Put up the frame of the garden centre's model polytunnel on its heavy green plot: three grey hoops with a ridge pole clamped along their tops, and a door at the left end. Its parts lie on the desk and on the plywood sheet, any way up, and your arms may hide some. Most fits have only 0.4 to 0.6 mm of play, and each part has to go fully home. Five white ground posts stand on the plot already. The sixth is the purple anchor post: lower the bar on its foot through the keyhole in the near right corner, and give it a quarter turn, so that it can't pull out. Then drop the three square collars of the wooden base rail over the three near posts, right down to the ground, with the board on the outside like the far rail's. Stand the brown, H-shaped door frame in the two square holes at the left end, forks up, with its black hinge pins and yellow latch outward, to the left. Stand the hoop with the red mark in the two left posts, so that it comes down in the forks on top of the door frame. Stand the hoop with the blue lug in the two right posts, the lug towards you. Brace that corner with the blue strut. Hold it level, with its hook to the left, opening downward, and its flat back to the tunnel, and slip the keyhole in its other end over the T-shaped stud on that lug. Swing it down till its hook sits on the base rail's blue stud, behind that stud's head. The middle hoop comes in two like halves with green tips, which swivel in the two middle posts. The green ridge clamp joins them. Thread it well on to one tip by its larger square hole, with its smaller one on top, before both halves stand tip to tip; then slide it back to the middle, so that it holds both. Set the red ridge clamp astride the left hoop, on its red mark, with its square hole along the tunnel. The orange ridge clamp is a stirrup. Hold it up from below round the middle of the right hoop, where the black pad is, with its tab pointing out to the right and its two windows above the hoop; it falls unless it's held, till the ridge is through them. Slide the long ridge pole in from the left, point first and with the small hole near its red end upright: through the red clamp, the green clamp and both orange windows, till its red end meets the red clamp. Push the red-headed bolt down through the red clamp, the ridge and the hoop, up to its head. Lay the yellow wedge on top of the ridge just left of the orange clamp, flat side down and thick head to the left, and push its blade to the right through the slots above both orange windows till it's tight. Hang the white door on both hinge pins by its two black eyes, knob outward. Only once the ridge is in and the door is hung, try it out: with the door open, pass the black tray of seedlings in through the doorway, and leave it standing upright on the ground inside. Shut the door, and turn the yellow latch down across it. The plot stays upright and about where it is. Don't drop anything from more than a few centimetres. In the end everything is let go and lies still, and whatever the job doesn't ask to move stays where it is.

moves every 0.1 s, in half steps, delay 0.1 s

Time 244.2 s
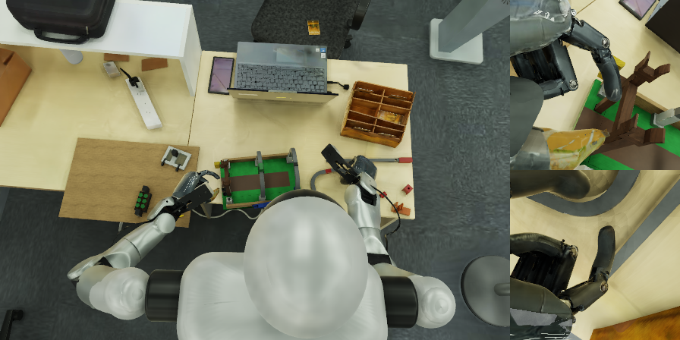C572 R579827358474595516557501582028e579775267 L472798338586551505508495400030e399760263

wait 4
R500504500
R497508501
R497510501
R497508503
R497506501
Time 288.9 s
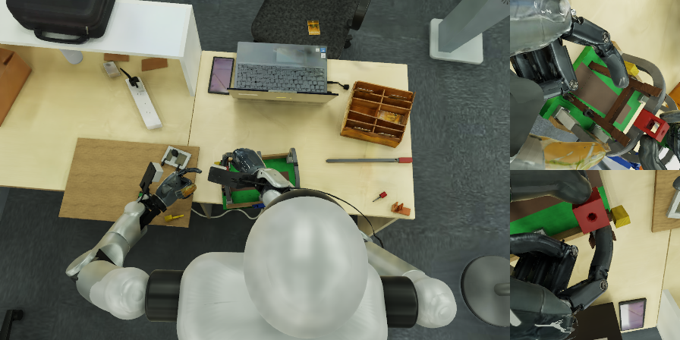C572 R478789345434575500479481596021e561764282 L456792339597478488479451415053e399759267

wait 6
R500500500500500500522
R500500500500500500522
R500500500500500500512
hold
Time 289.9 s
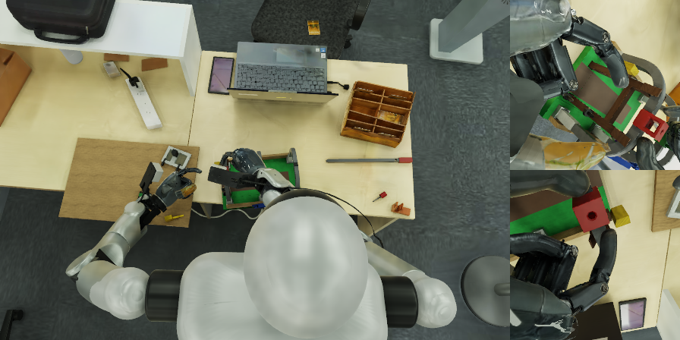C572 R478789346434575500479481596034e561764282 L456792339597478488479451415053e399759267

hold
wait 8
R508476501
R517454500
R552454514504504495489
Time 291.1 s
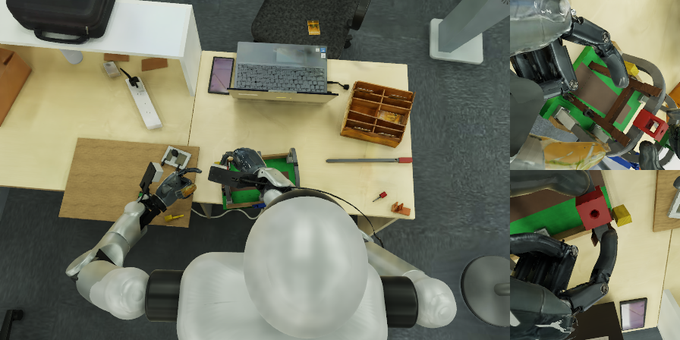C572 R479787345435576500479482596035e563765282 L456792339597478488479451415053e399759267

R586472528503506486489
R606488538503508482500
R606490538506508481500
R608494536506508479500
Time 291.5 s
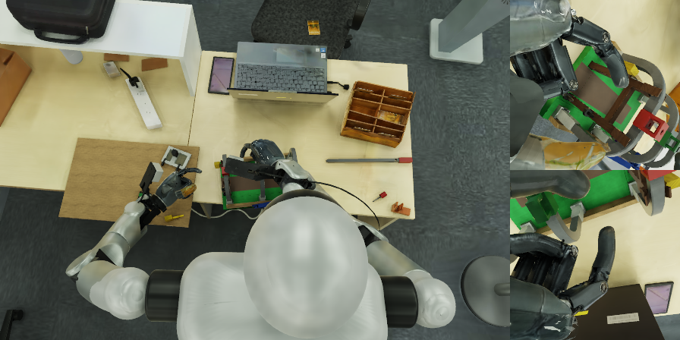C572 R496782350443582503481482597029e574766284 L456792339597478488479451415053e399759267

R609496535504508478500
R617502536505510476500e544508492
R623506538506510474500e540508486
R623516532503510475500
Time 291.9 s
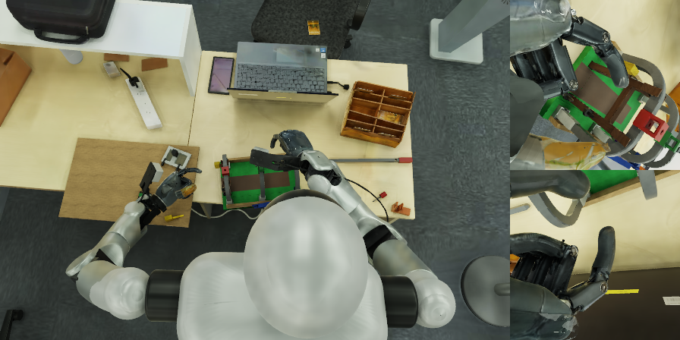C572 R519782357458590509483482597029e585767285 L456792339597478488479451415053e399759267

R627520531504510474500
R627530527505512470500e546504486
R625534526506512468500e536506480
R615550513505510472500
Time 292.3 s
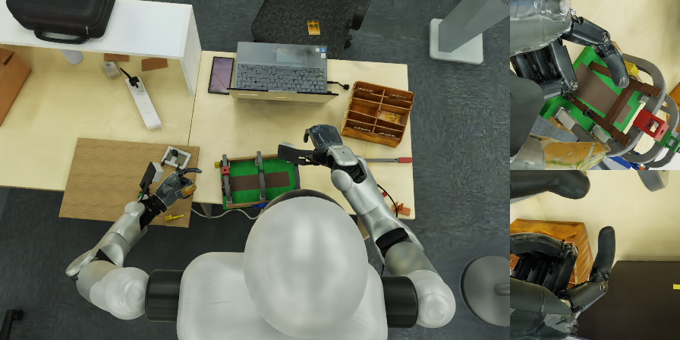C572 R545788363478597515487482598029e596767283 L456792339597478488479451415053e399759267

R618558512505512470500
R614572506502512467500
R606578503502512467500e516510472
R600586497504512467500e504514467
